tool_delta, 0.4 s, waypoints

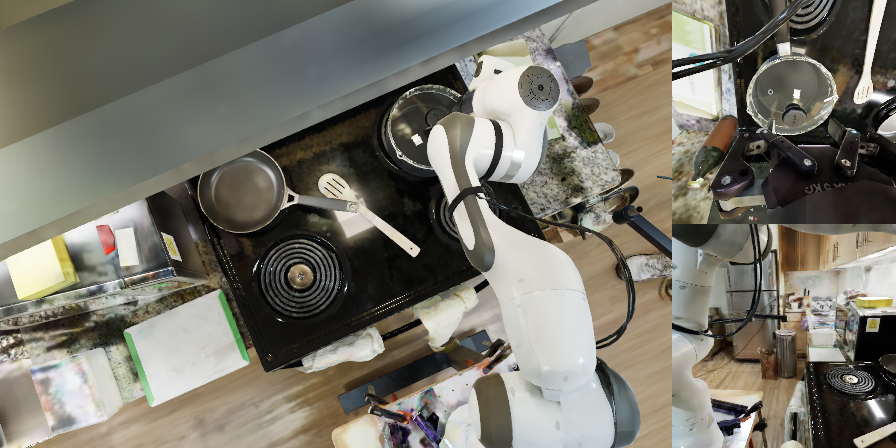R 235 1017 371, -18 96 20, -83 -4 -55, 84. Camera 1271, 0 99 14, 100 0 0

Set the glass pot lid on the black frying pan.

R492497503504499497499
